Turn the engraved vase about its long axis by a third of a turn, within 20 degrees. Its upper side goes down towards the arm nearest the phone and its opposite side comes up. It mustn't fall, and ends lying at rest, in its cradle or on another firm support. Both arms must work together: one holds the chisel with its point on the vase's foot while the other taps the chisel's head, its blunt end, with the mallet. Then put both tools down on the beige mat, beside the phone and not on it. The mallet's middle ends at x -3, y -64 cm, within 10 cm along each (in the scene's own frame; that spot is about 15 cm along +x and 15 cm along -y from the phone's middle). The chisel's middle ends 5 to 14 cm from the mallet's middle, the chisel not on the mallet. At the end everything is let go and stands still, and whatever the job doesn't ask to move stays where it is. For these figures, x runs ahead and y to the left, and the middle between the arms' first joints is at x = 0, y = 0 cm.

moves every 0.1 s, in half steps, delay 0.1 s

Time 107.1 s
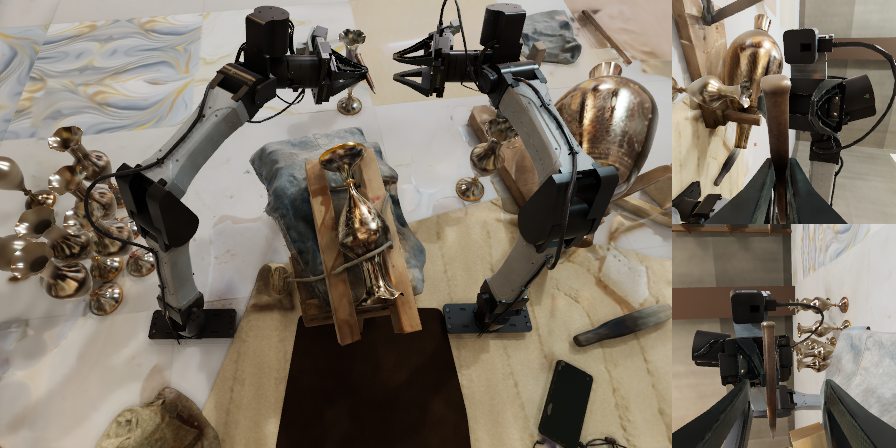C562 R527618402401507513507600501045 L511616391595516525516401505010

R480480510502494506500
R490488503502496503500
R490492503
R491494505
R491496505
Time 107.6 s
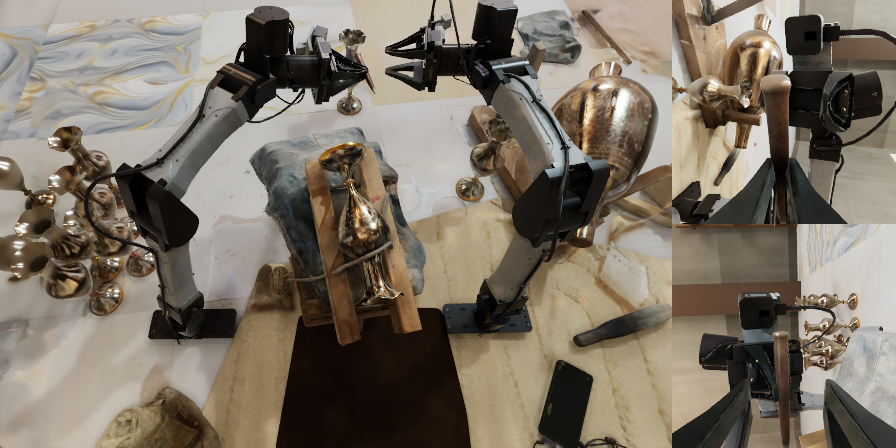C562 R526615403401505513505600502045 L511616391595516525516401505010

R492500503
R494502502
hold
hold
hold
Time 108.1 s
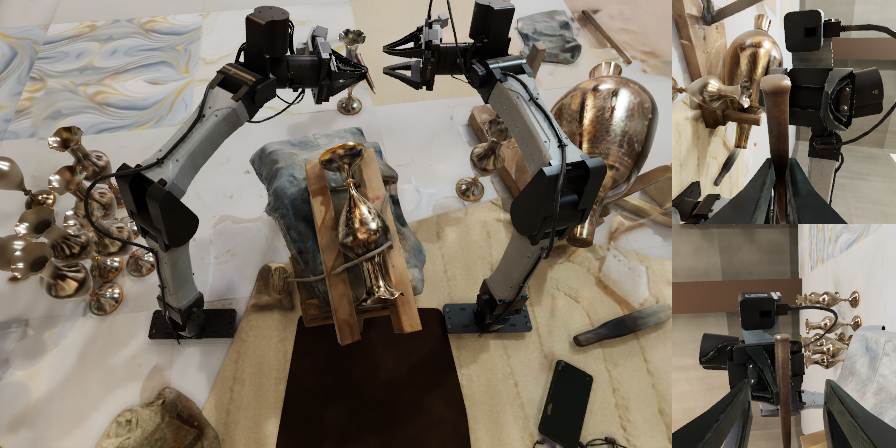C562 R525615404401504511505600502045 L511616391595516525516401505010

hold
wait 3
R493502500
R486502501
R466502501
R452502504
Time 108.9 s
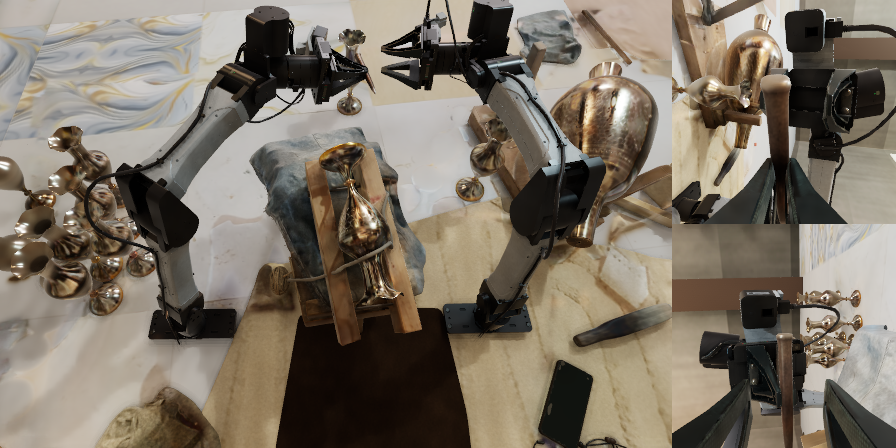C562 R522615403401504509504600502045 L511616391595516525516401505010

R448502507
R451502512500506500500
R463502518500508500500
R472502519501510502500
R483502518502510499500
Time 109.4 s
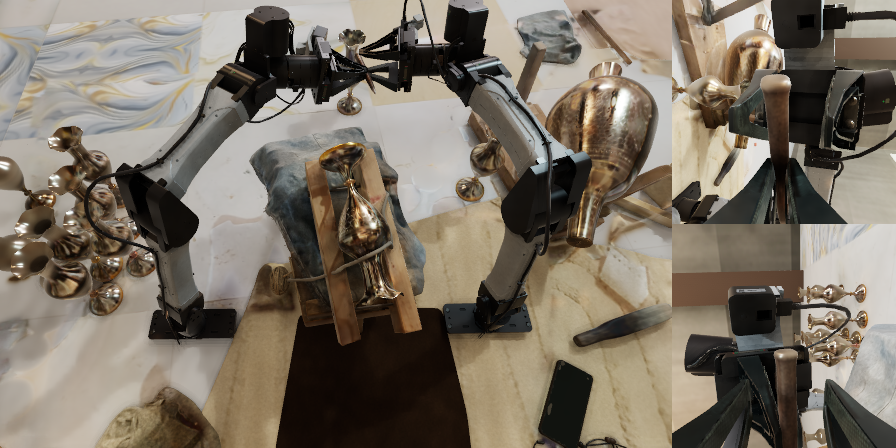C562 R512616403400504507504600502045 L511616391595516525516401505010

R491500515502508499500
R495502514502508499460
R500504513500506500460
R500506510499506498476
R502504509500506500487 L502504499
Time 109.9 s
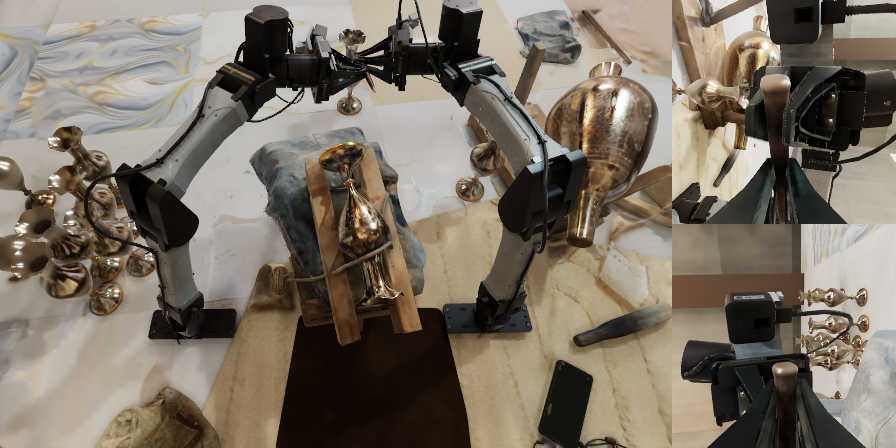C562 R511615403400504508504600503014 L511616392595516526515401505009

R502504509500506500487 L502504499
R500504507500506500487 L502504499
R500504507 L502506499
R500504507 L502504499
R502504506 L503504498
R502502506 L503504498
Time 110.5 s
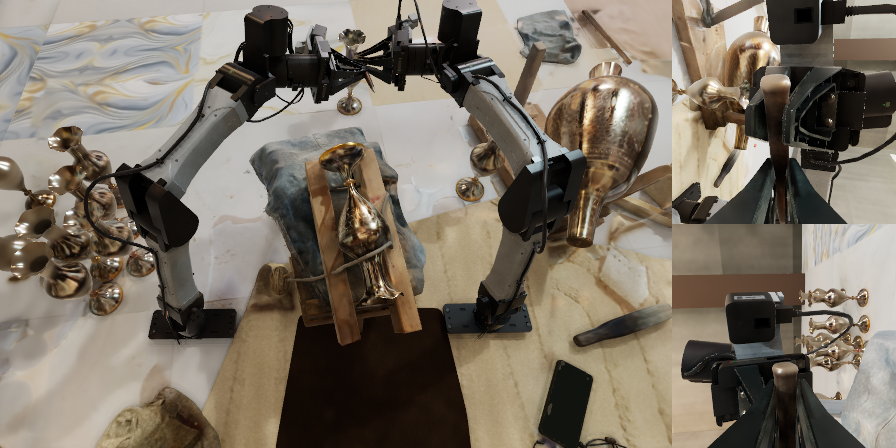C562 R510616404400503508503600503013 L511616392595516526516401505009

R504502505
R504500505
R505500504
R505500504
R505500504
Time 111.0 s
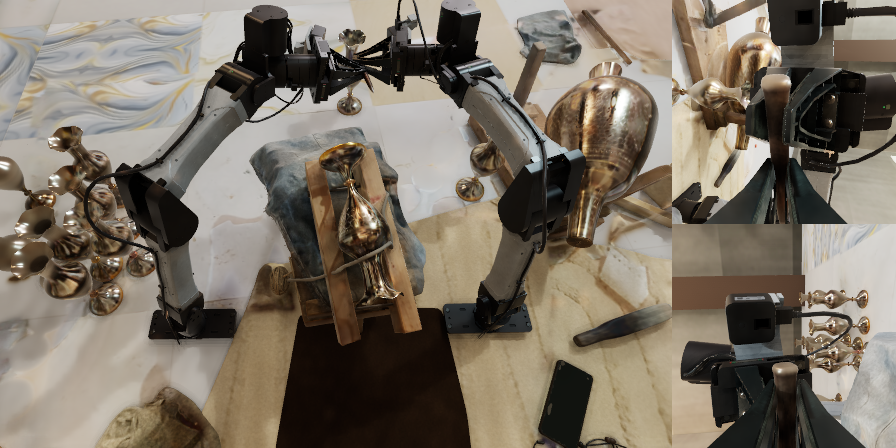C562 R510616404400503509503600503013 L511616392595517526516401505009

R504500502
hold
L502500499500500500531
L502500499500500500531
R501498494 L499500498500500500523
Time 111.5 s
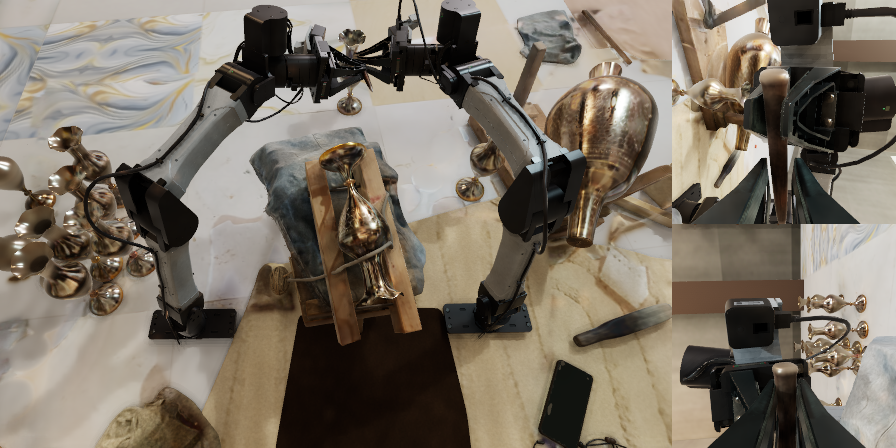C562 R510617406401505515505600502013 L511616392595516526515401504039

R498494484501490502490 L498502497
R498492481501488502490 L480496493
R498490481501488502490 L461488489
R511488481501488502490 L434476483
R526486485502492503490 L411468480
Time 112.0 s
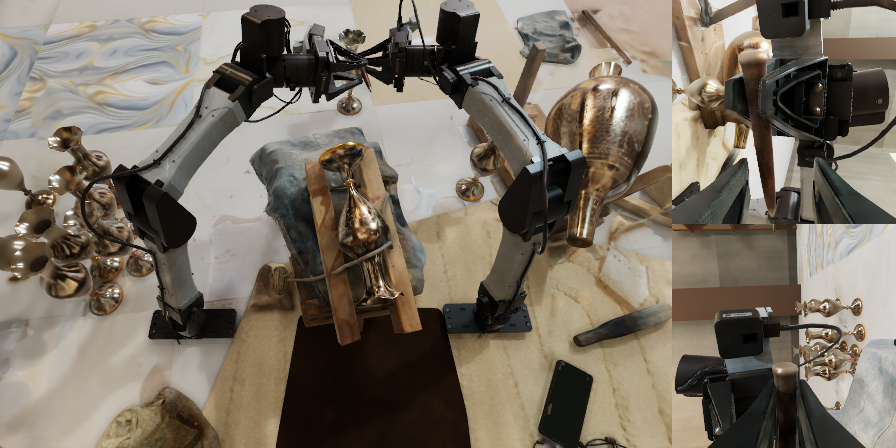C562 R510618405401505512506600501013 L508614390596515525514401504039

R561486488 L401470480
R592486485504500502490 L405476478495500504500
R625490475504504499490 L430494478494504505500
R641494467504506499490 L452508484490504507500
R647504452506506501490 L475522491490504507500
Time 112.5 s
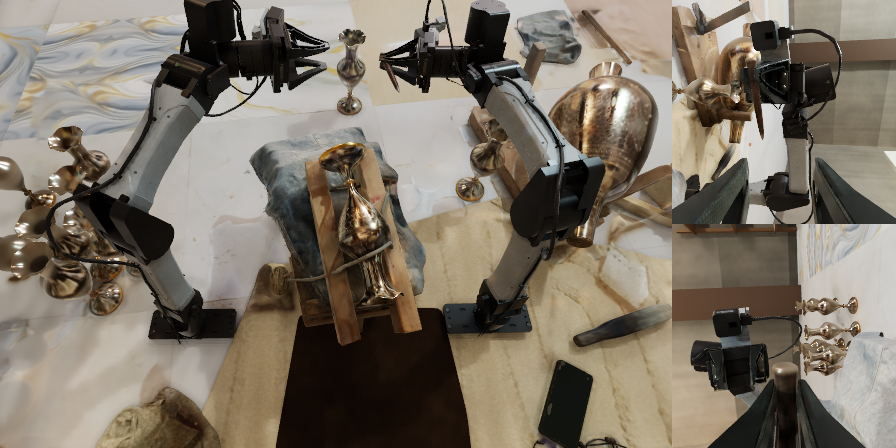C562 R530616404402505517505600502013 L491604387595512527513401501039

R649512444504506502490 L488526497489502506500
R646520438500512503490 L491520502491502505500
R644522437500518503490 L490518503494500505500
R642528436498528504490 L491514505494500505500
R641532437495534504490 L491514505495498504500
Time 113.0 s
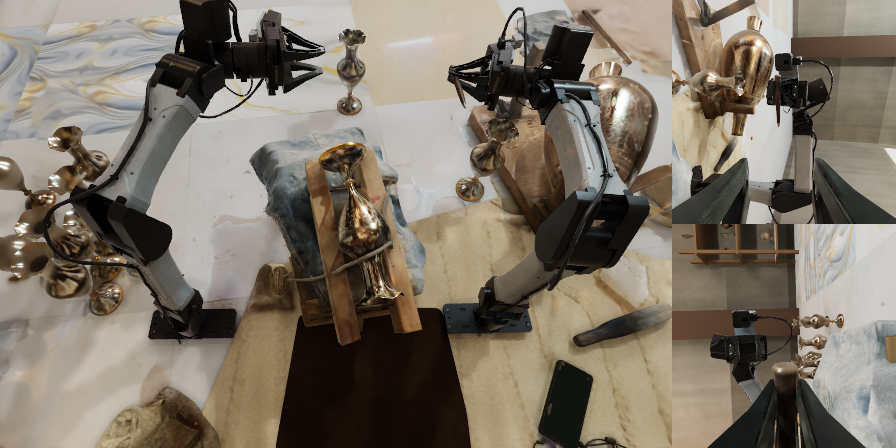C562 R560619396405504532505600502013 L491606386596514525514401503039

R640538436495542504490 L494510505
R638540437496546501490 L495506504
R634550435494552499490 L497504502
R631552434496554498490 L498504501
R628560430496558495490
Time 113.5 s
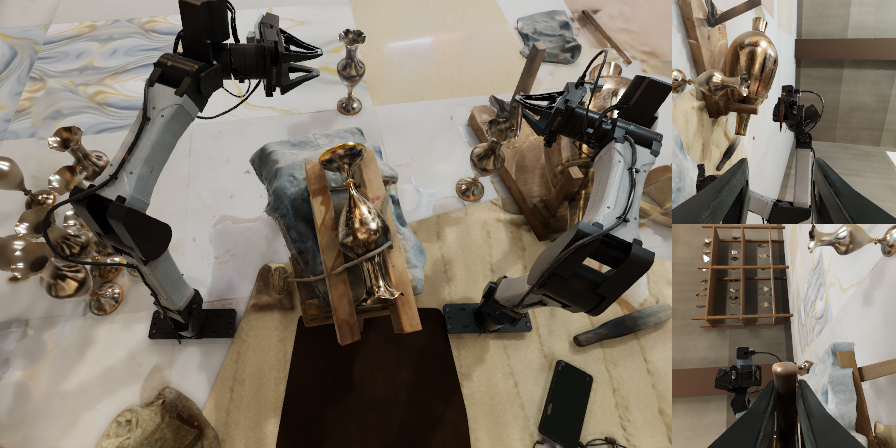C562 R595627382426506567507600499013 L490607386595516526515401505039

R628562430497560492490
R626562428496562488490
R628564427495562484490
R626568421494560479490
R625570416493560478490
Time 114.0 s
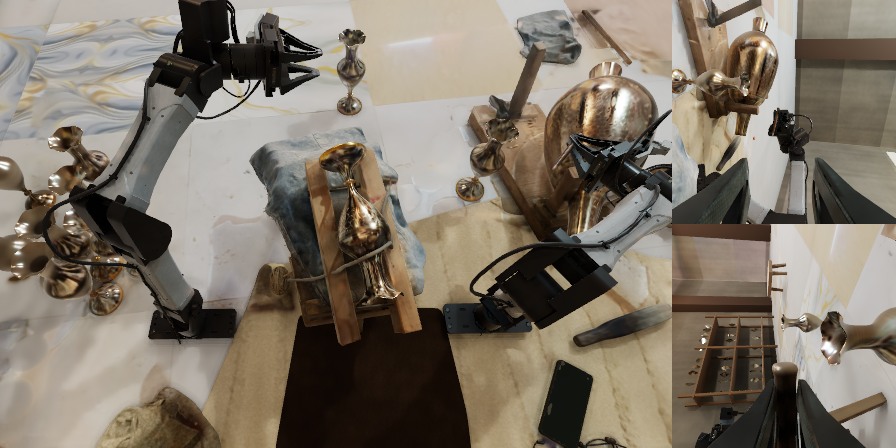C562 R621636367461510591513599494013 L490607386595516526515401505039

R619570409489558473490
R614566405487556470490
R612562399484552467490
R608564394482548466490
R607566390476544465490
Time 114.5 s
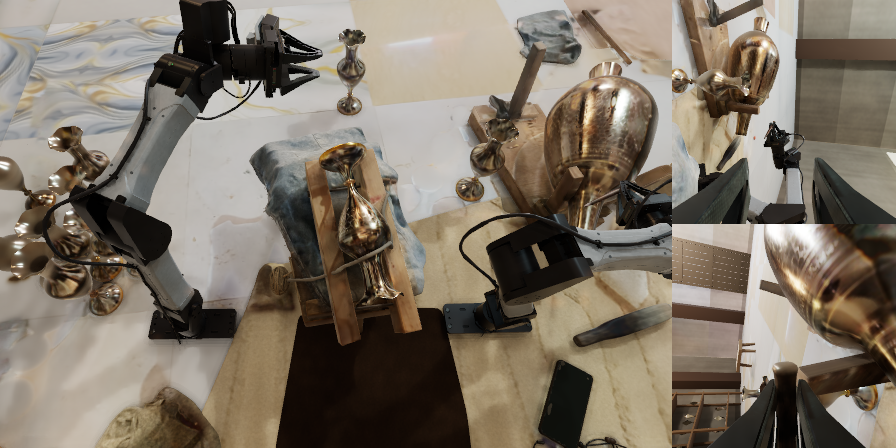C562 R647647344509520597528593478013 L490607386595516526516401506039

R605574387472542466490
R601580382466538468490
R596582378460536470490
R592584374454532473490
R588588372449530476490
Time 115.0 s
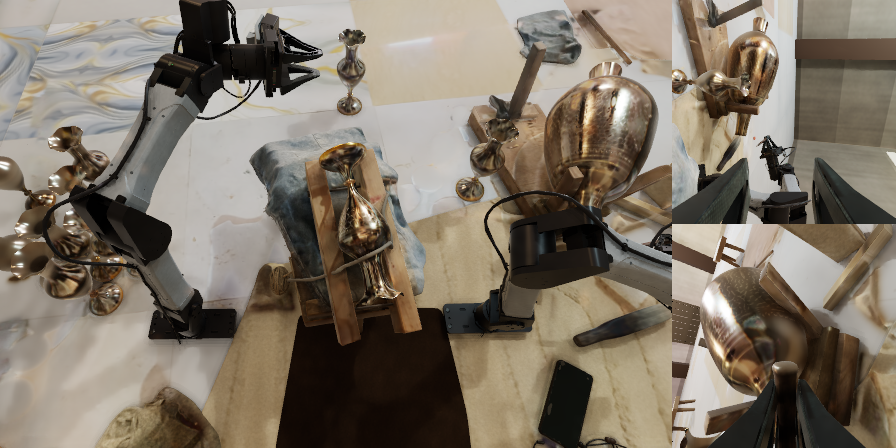C562 R666660320541535584534580451013 L490607386595516526515401505039

R582596371442526484490
R578600369437526490490
R572606371432524500490
R570606368428522505490
R562606377424520513490
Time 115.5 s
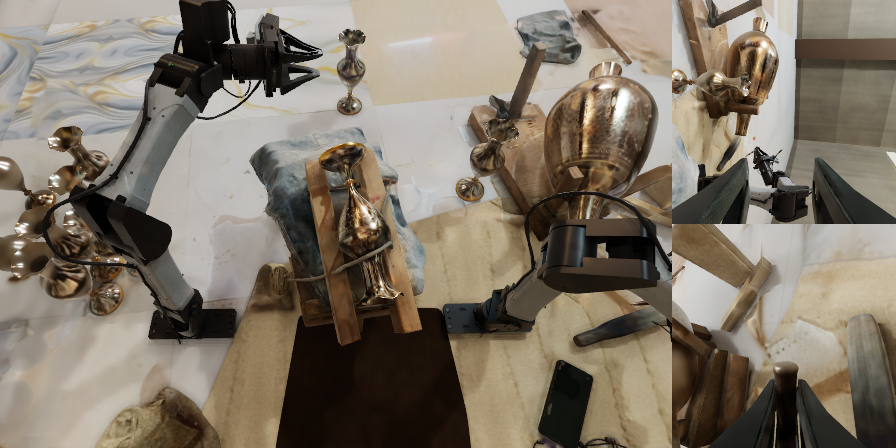C562 R678680298554560559526555421013 L490607386595516526515401505039

R553608381425520520490
R538602392424522526490
R532596400423522531490
R522588420433518531490
R518582428442514530490
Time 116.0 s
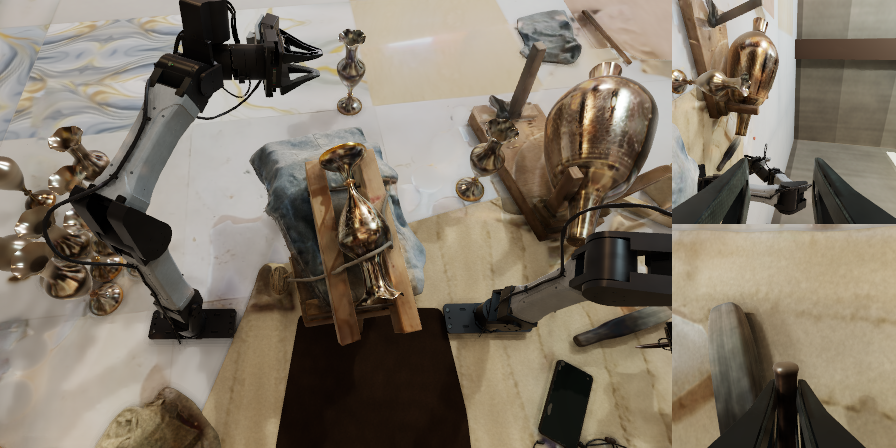C562 R685700282545586522512519402013 L490607386595516526515401505039

R509578445462512526490
R508574461477508525490
R509560478489506519490
R509548488494502515490
R505532494496502508490
